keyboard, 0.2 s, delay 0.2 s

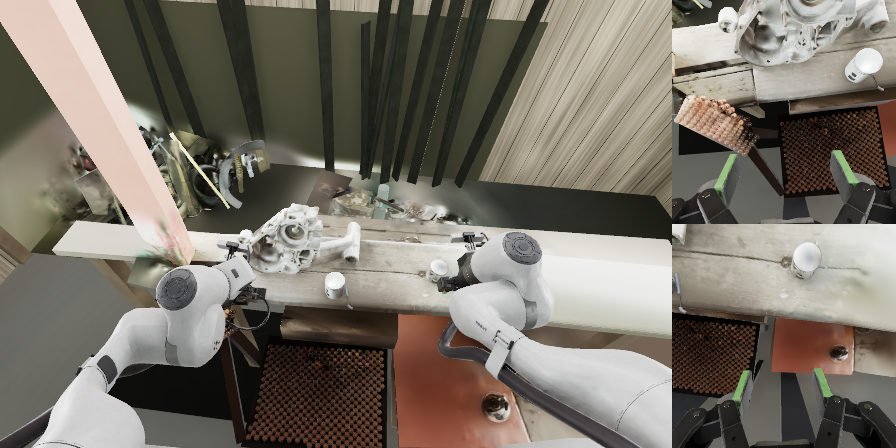R 344 800 467, -1 95 30, 100 -2 7, 65. L -236 790 453, 6 86 50, 99 2 -15, 91. Camera 1086, 1 75 66, 100 -2 0

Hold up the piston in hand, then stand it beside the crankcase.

R> a17 f16 w11 k2 x7 L> d20 f15 w11 e2
